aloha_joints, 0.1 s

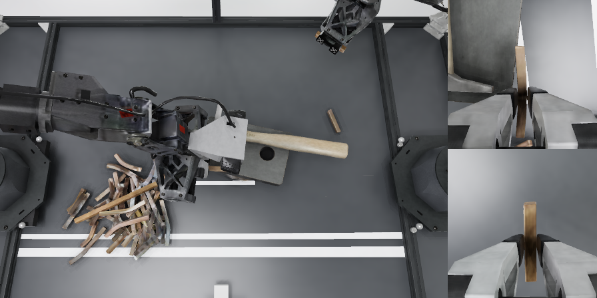R joints -52 3 22 1 59 -14, 286 -231 125, 8 12 -99, 80 -61 -1, 10. L joints 3 7 15 -5 49 11, 7 26 141, -4 -32 -95, -99 11 1, 8. Camera -131 -13 704, 29 1 -96, 0 -100 -1
[0.047, 0.121, 0.264, -0.081, 0.861, 0.198, 0.13, -0.911, 0.052, 0.378, 0.016, 1.033, -0.246, 0.17]

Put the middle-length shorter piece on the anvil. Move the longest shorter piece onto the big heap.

[0.014, 0.038, 0.365, -0.054, 0.813, 0.119, 0.00, -0.876, 0.019, 0.351, 0.008, 1.063, -0.210, 0.00]
